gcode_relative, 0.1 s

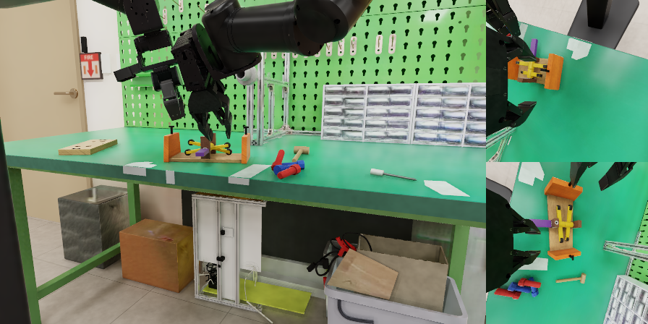R 426 -47 86, 56 2 -83, 23 -96 14, 39. L 511 130 112, 11 -22 -97, 88 47 0, 89. Camera -280 -426 172, 90 40 -19, 41 -91 0

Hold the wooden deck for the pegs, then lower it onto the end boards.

T1 G91 G1 X0.6 Y-11.1 Z-0.6 A-0.6 B-3.1 C-0.8 S40.4
T2 G91 G1 X-0.2 Y10.6 Z1.0 A0.0 B0.2 C2.8 S108.2
